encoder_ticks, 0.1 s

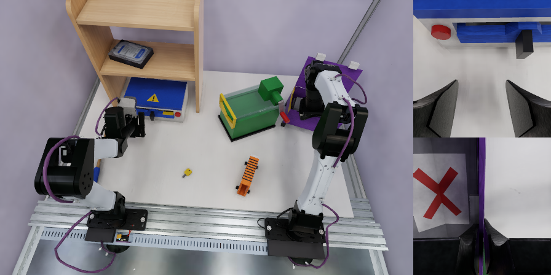R joints -5 124 109 -74 21 99, 423 -371 101, -2 -35 -94, -97 24 -7, 5. L joints 2 85 26 29 4 3, 367 309 64, 87 -3 -50, -4 -100 -1, 60. Camera -180 0 888, 52 2 -85, 6 -100 2
1989,3462,3284,1206,2281,3175,5,2073,3010,2342,2374,2093,2082,60

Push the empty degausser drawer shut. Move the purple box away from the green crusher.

1995,3460,3265,1186,2330,3171,0,2073,3010,2342,2374,2093,2082,60
